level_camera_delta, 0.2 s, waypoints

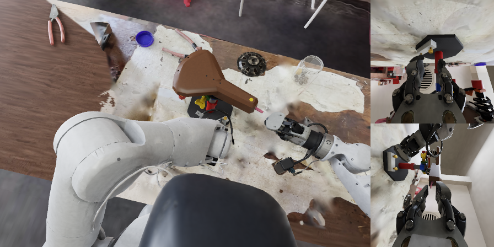R 253 646 227, -87 10 48, -11 -99 1, 18. L 104 784 266, 16 87 47, -95 0 31, 31. Camera 868, 0 95 32, 100 0 0

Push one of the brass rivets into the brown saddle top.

R503503505498503503501 L503503498499500500499
